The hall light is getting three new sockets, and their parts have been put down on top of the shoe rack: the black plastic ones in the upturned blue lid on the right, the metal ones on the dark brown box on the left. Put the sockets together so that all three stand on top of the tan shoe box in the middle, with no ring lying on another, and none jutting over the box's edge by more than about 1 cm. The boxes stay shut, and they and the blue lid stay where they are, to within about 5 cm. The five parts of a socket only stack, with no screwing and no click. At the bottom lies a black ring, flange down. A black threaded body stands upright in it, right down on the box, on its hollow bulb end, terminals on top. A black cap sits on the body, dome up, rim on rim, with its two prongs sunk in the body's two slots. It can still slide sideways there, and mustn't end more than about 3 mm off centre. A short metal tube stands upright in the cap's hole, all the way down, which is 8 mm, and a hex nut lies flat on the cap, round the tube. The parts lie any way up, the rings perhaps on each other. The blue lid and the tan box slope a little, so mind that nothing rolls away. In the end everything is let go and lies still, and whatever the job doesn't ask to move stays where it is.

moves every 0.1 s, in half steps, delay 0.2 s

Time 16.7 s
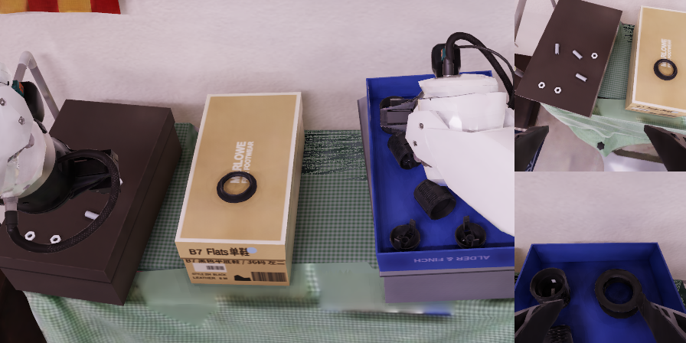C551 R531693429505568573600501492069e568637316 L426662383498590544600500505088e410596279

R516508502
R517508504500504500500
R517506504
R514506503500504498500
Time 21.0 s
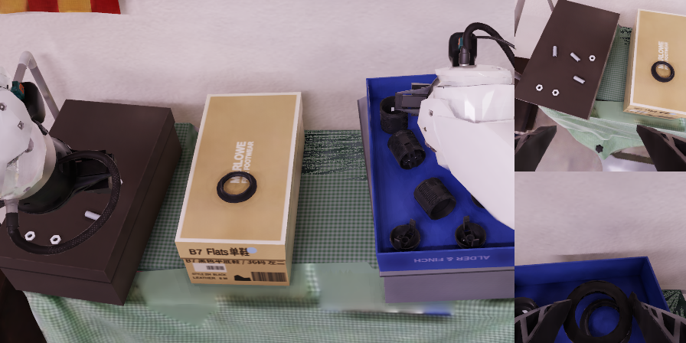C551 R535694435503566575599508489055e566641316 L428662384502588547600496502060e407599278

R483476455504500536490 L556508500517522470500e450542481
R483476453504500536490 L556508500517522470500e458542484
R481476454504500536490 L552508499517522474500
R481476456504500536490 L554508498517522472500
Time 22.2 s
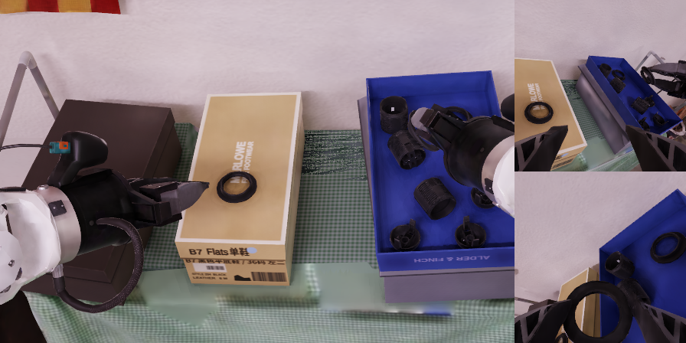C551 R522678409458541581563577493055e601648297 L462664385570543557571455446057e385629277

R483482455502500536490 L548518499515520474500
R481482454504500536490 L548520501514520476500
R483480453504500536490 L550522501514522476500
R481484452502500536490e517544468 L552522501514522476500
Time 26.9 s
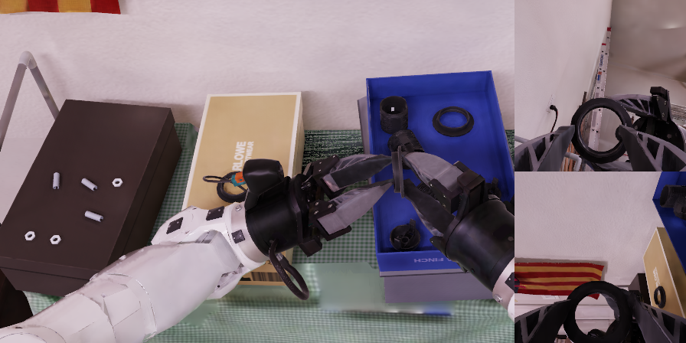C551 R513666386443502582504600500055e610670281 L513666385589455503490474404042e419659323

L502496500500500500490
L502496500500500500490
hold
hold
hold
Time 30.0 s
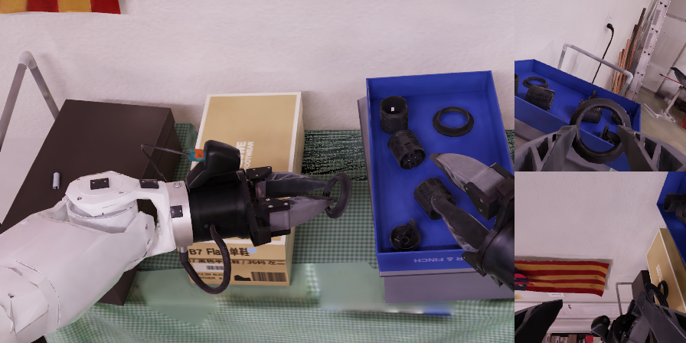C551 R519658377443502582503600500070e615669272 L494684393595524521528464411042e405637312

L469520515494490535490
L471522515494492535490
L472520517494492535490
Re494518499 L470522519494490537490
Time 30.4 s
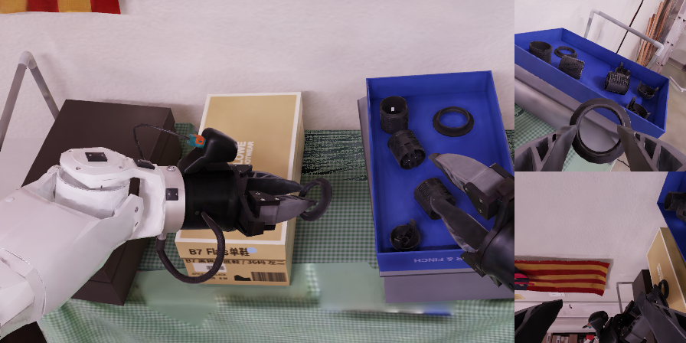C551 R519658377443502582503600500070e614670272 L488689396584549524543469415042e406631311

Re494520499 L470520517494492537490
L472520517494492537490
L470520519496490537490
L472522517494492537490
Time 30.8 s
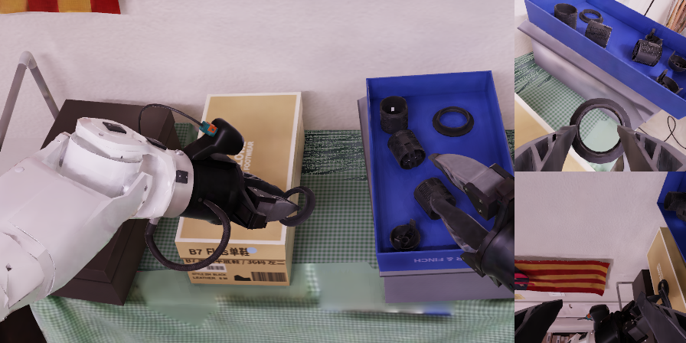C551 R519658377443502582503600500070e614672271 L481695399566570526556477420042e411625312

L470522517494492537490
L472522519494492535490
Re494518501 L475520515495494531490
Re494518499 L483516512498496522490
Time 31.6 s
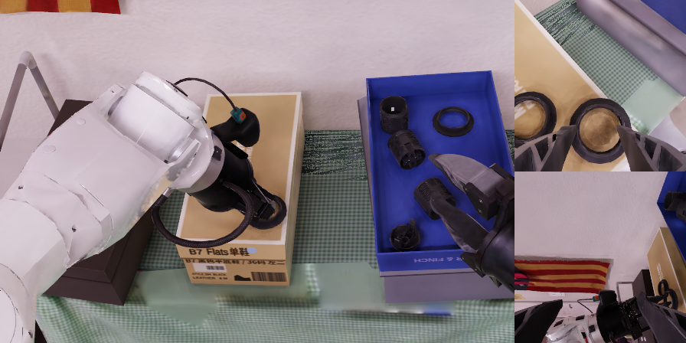C551 R519658377443502582503600500070e613674271 L472702403533591524568494427042e424620318

L492512503e522490504
L494512503e521490504
Re494516501 L494510503
Re494518501 L494510501
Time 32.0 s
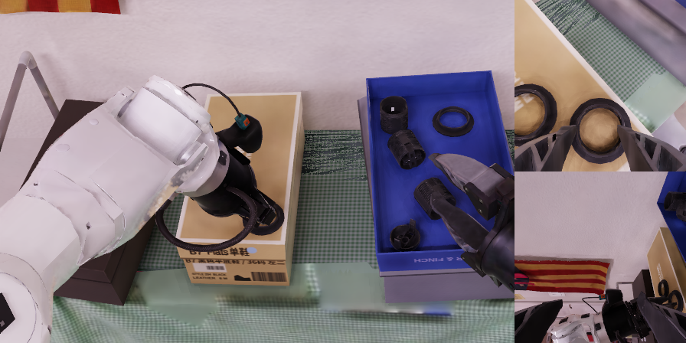C551 R519658377443502582503600500070e613675271 L472705403530592523569496428042e427620318

L494508501
L494508501
L494508501
L494508501
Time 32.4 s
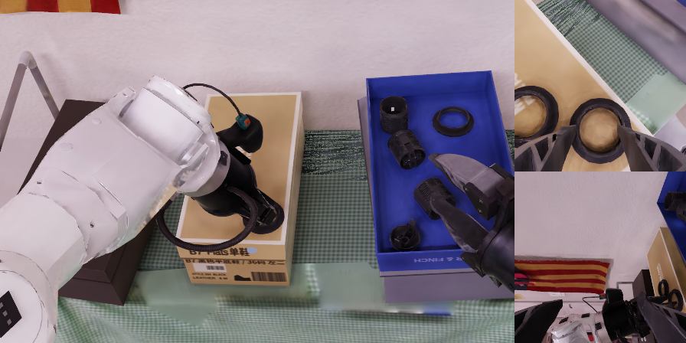C551 R519658377443502582503600500070e612676271 L472705403531592524569496427042e428619318

L494508501
L494506501
L494506501
L494508501
L496506498
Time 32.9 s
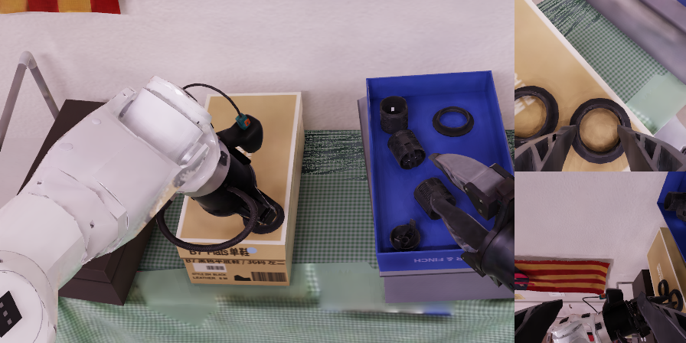C551 R519658377443502582503600500070e612676272 L472706404531592524569496428042e428619319

L496506498
L496506498
L496506498
L496506498
R503508512501500490460 L496506498498500502517
R506518523500498480460 L496506498498500502517
R510524537499496472460 L498504498500500500511
R512528543501496468479
R515530547501496466492
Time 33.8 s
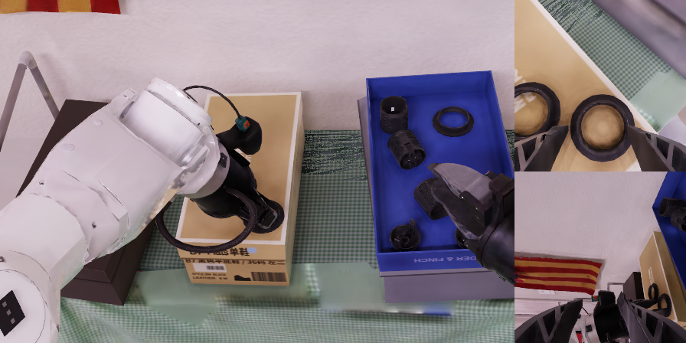C551 R520662381442510581517599500025e611675274 L471707404530593524569497428057e428619319

R513532547500496464500
R513528549500496464500 L498486498e510486495
R513530547501496466500 L494476497e507478491
R513530547501496466500 L490452497
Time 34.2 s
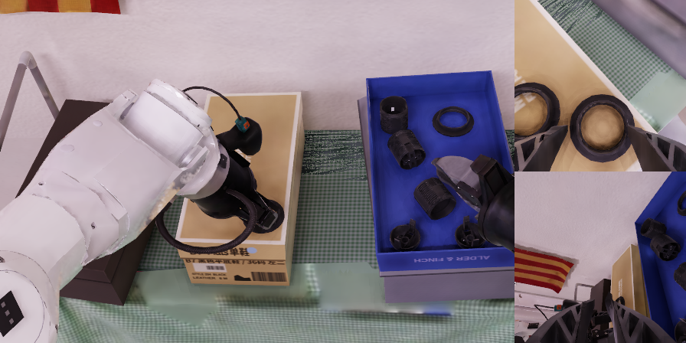C551 R523669390444526579543590501017e609673282 L471706403530592523569495428057e428618318

R511532547498494464500 L491432495
R511528547500494464500 L494424501
R513528547500496464500 L494426503
R513530547500496464500 L494454505
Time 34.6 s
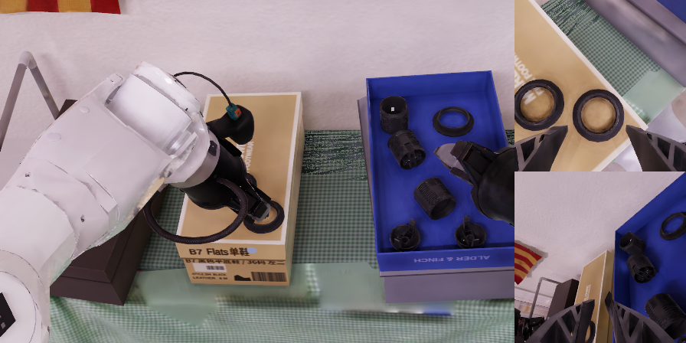C551 R525676399449540576565576504017e604670290 L470696401530593522569495427057e428614315

R511530547501496466500 L499480506e517484494
R511532545499496466500 L498496504e520488498
R511532545498494464500 L498496504
R513528547500494464500 L500494504
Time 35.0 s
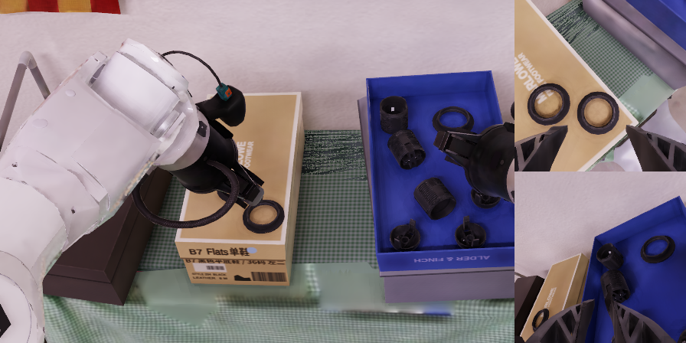C551 R528683408459553574583556506017e598666298 L469691401530593523569495428057e429610313

R513530547500496464500 L500494504
R511530545500496464500 L500496504
R508528541501494468500
R505516528500496480500 Le516492498
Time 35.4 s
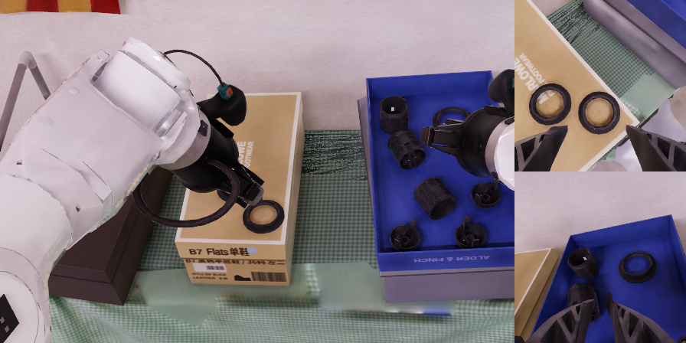C551 R531690418472562573595531510017e591662305 L469691402530593523569496428057e431610313

R506514523498498484500 Le518490498
R506514523500498482500
R504514522500498482500
R504512518501498486500
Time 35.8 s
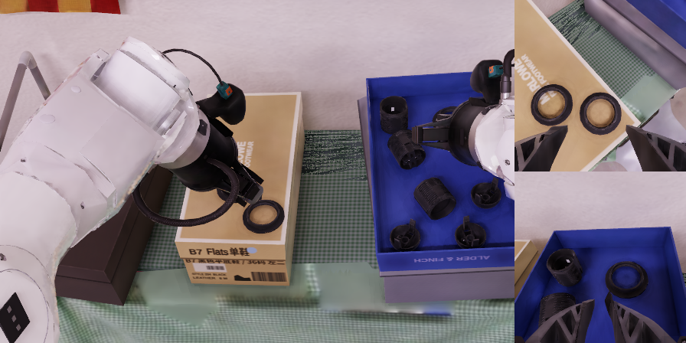C551 R532694423480566572598516512017e585659310 L469690402530593524569496428057e432609313

R503506512501498492500
R503506510499498492500
R503506512499498492500
R503506512501500492500
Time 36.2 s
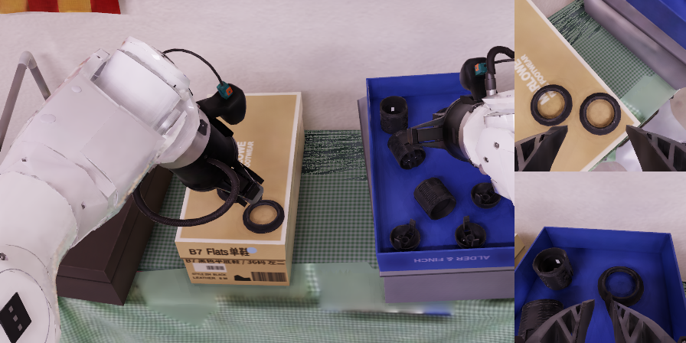C551 R533696426484568572599508514017e581658312 L469690402530592524569496428057e433609313

R505508512501500490500e487480507 Le514494499
R503506512499498490500e485476508 Le514494499
R505500510499500494500
R504498504
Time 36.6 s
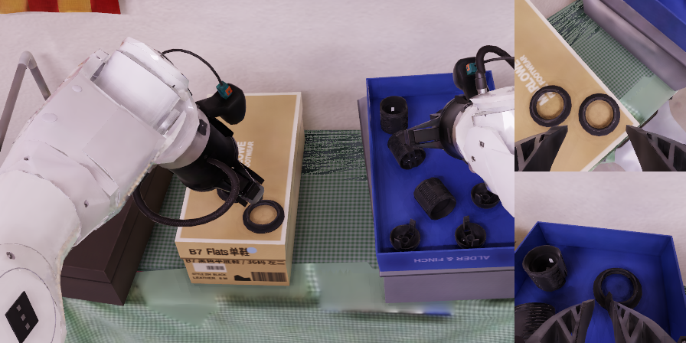C551 R533698428488569572599502515017e578656313 L469690402530592524569496428057e434608313

hold
hold
hold
hold
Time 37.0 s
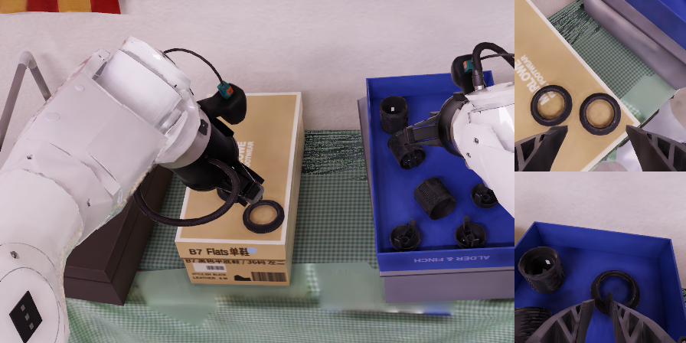C551 R533698428489569572599501514017e577655314 L469690402530592524569496428057e434608313

hold
R501506510
R500514518
R494522525
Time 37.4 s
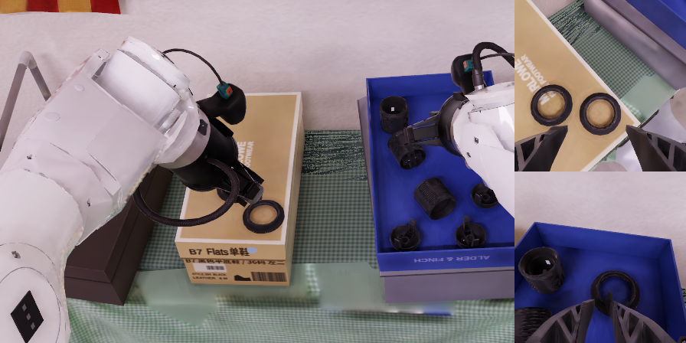C551 R534698429489569572599501514017e576655314 L469690402530592524569496428057e434608313

R493526527
R494526523
R496524519
R497518512
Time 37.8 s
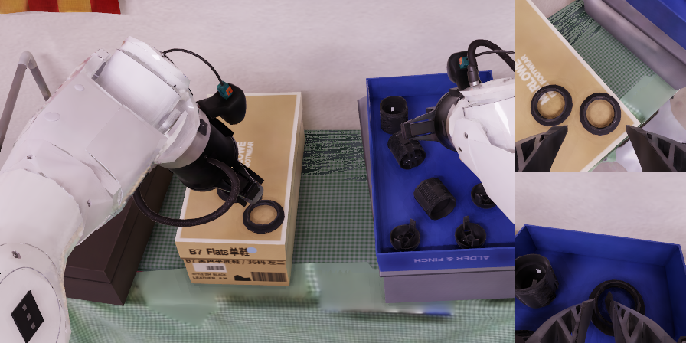C551 R533702434489569572599501514017e571655316 L469690402530592524569496428057e434608313

R499512508
R498506504502498500484
R498504500502498500484
R498506498
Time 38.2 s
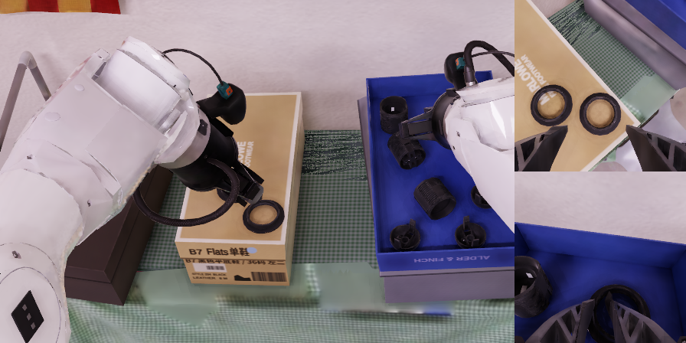C551 R533704436489568572599501514005e567656317 L469690402530592524569496428057e434608313

R498506498
R498506498
R498504498
R500500500
R498496500
R500482500
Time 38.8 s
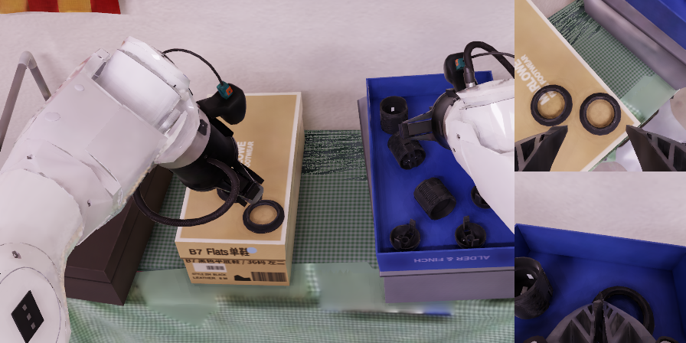C551 R532704436489568573599501515002e568656317 L469690402530592524569496428057e434608313

R500470500
R500460504
R498458504e494470503
R500472504e496476502
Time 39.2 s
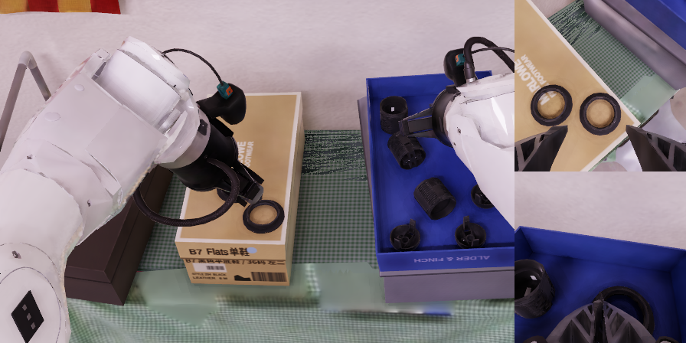C551 R532701436488569572599501515002e567654317 L469690402530592524569496428057e434608313

R505484506
R500494502
R498492502
R500492502
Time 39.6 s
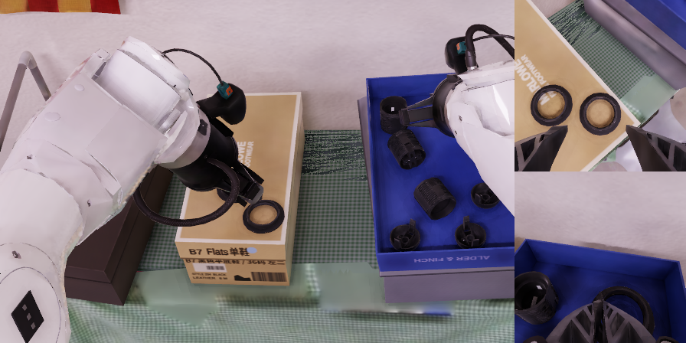C551 R532698436488569572599501515002e567651317 L469690402530592524569496428057e434608313

R500492502
R500494502
R500496502
hold
hold
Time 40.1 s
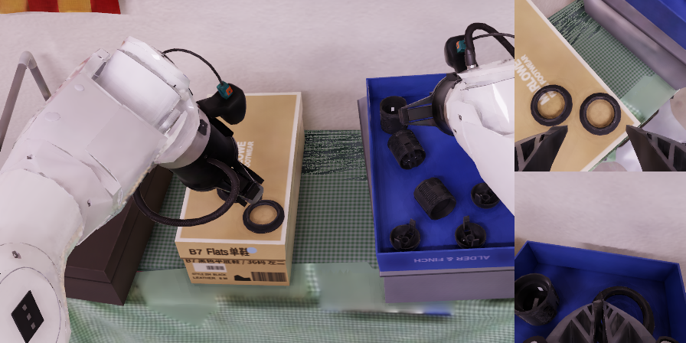C551 R532697437488568572599501515002e567651317 L469690402530592524569496428057e434607313

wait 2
R487480495 L498476498500494500500
R475462491500498500499 L494452499500488500500
R454456483500494500499 L478446502504484502500
R441464478500494500499 L462454504504482502500
R439472478500494502499 L460462498502482500500
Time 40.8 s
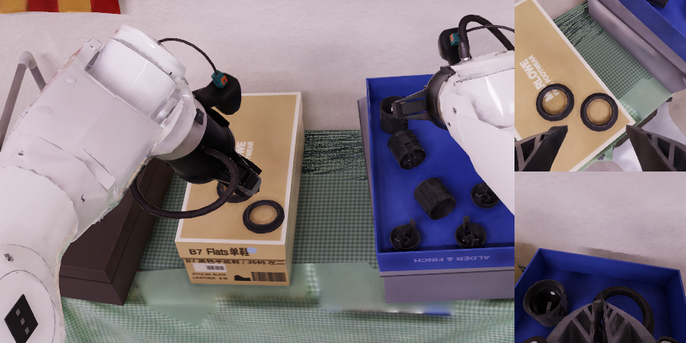C551 R528691435488568572599501516002e567649317 L467683402528592527574497433057e434605310

R439478478500494502499 L450474499502480500500e498478476
R437482476500494500499 L439482498504478500500e497478474
R429484473500492500499 L430486499504476504500
R427488473500492500499e484484502 L433486497502478502500
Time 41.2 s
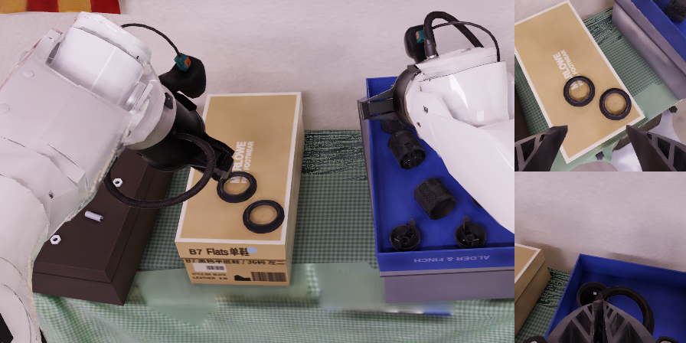C551 R516687431485568572598501519002e565647318 L457677402524592532583498444057e432601306

R429492473500494500499e482486502 L433490497502476500500
R433494473502494498499 L433494497502476500500
R431500473500492500499 L433498497502476500500e496488484
R429502473500492502499 L431498497504476500500e501488486
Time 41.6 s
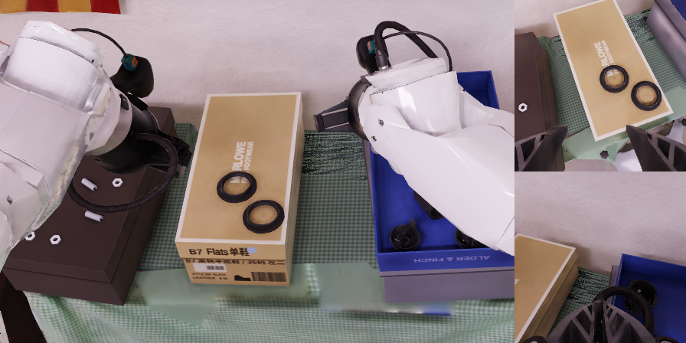C551 R502685425482568572597501523002e561646318 L444675402517591538591499459057e429598301

R429504473500494502499 L429500497502478502500
R429510471500494500499 L433502497502478502500
R431514471500494500499 L431506497502476500500
R431516471498494500499 L433506497502476500500
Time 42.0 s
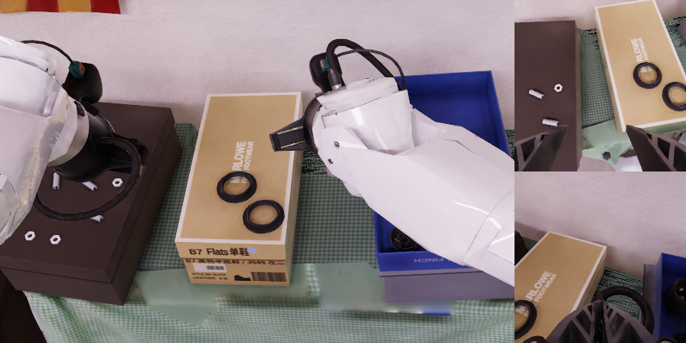C551 R488685420479567571596501527002e556646319 L430675402511590542597500475057e428597299

R431520473498494500499 L433510497502476500500e500498496
R431520475500494502499 L435512497502476500500e502498498
R435522473500494500499 L433514495502476502500
R437528474500494500499 L445514496502482502500
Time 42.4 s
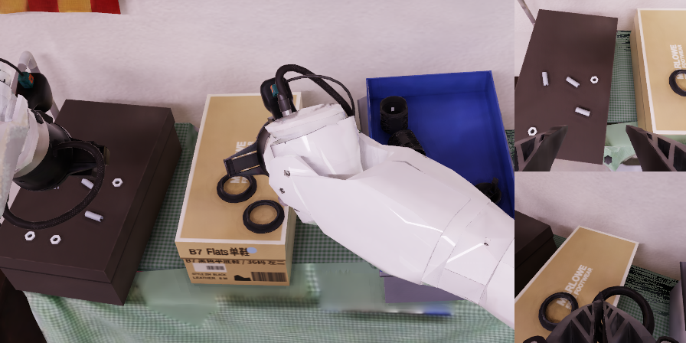C551 R473688415475567570595502532002e549648320 L416676402504589545600500493057e426597298

R437532474500494500499 L453514495500486500500
R439536474 L459514496500486500500
R439536476500496500499 L474510499500490500500
R445536477500494500499 L490508497
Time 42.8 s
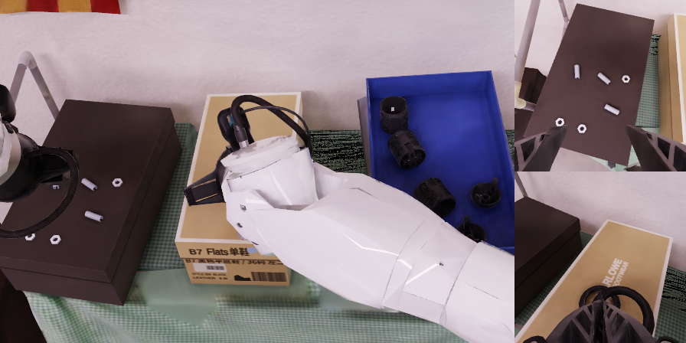C551 R461693410472566570594502535002e542650319 L407678401498588547600500505057e425597298

R456534480 L498504498
R466526485 L498504498
R475524489498498500499 L498504498
R483524492 L498504498
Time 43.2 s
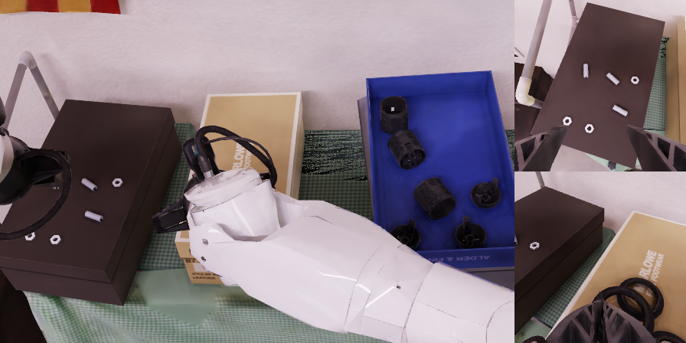C551 R451698406470566569593502538002e535653318 L406678401497588547600500506057e425598298

R487522493 L498504498
R487518493500498500499 L500504498e510498503
R489516495 Le513498505
R491516495
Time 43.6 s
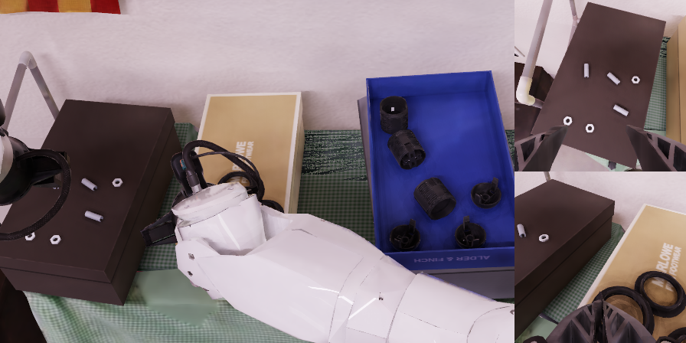C551 R448702405469566569592503539002e532655318 L405678401497588547600500507057e425598298

R493516495
R498518496
R500516498
R500510498
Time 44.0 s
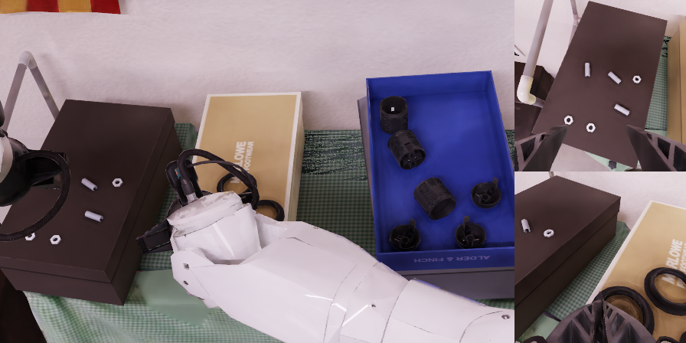C551 R446704404469566569592503539002e531656317 L405678401497588547600500506057e426597298

R500506500
R500504500
R500504498
R500504498
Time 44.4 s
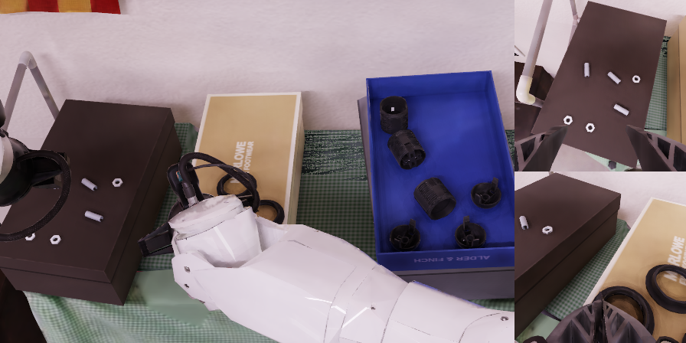C551 R446705404469566569592503539002e531656317 L406678401497588547600500506057e426597298

R500504498
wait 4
R500502500500498500517
R500500500500498500517
R502500502500500500512
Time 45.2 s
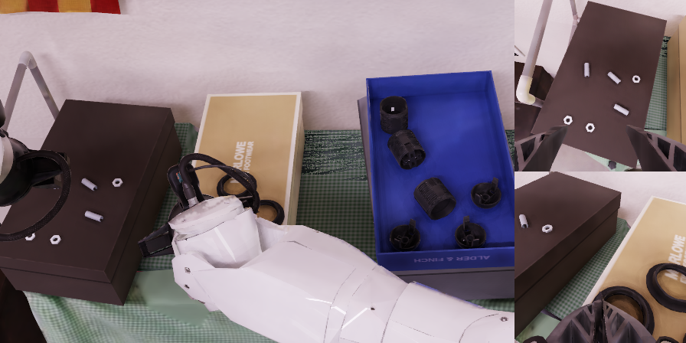C551 R446705404469566568592503539006e531656317 L406678401497588547600500506057e426597298

hold
hold
hold
hold
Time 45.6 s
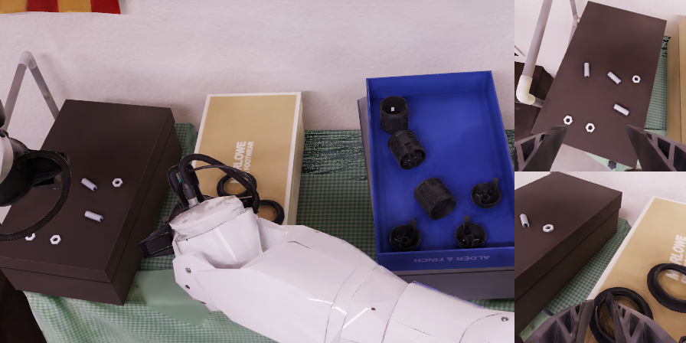C551 R446705404469566568592503539018e532656317 L406678401497588547600500506057e426597298

R503492494
R507484487
R512468483
R520456482
R541446492500500500500
R558442500498502498500
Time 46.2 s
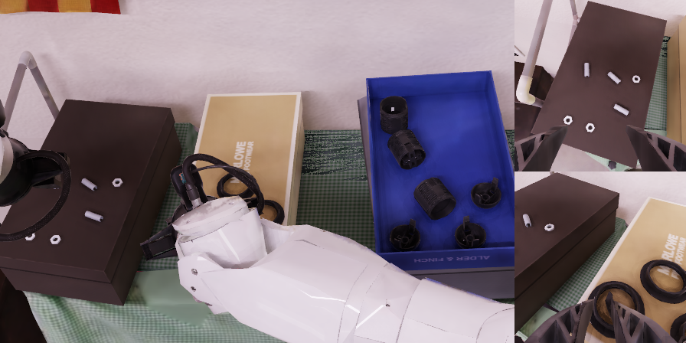C551 R449701401469566568592502539018e537654318 L406678401497588547600500506057e426597298

R567448509498502498534
R564456514500502500534
R560464514500502500519
R560470514498502498500
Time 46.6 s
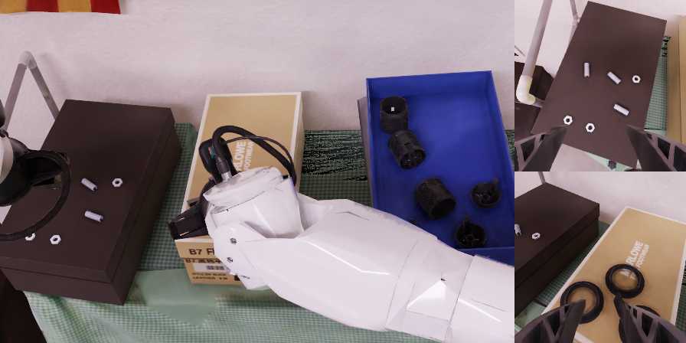C551 R462692402471568567592502538049e548650320 L406678401497588547600500506057e426597298

R564474514
R562476514
R564480514498502500500
R568482515
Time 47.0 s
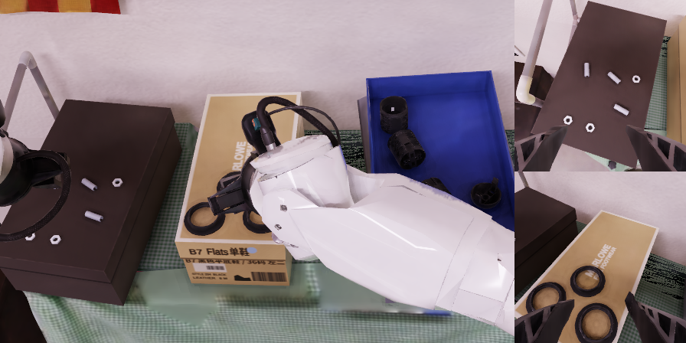C551 R475687405472569567593501537051e557648319 L406678401497588547600500506057e426597298

R566484515498502498500
R566492513
R566496513500502500500
R568500515498504498500
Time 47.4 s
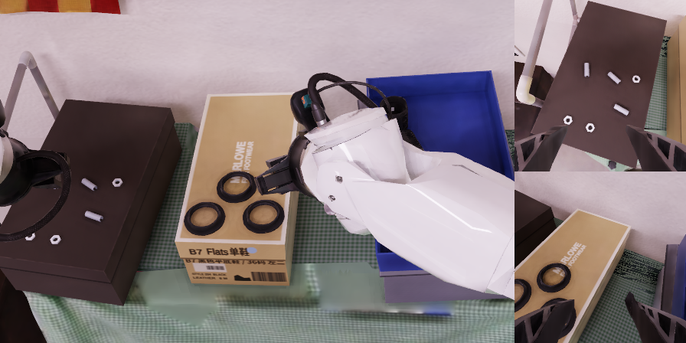C551 R488685407474571565593501536051e566646317 L406678401497588547600500506057e426597298

R566506513
R566510515498502498500
R568512515e535484486
R562518512498502500500e531484487
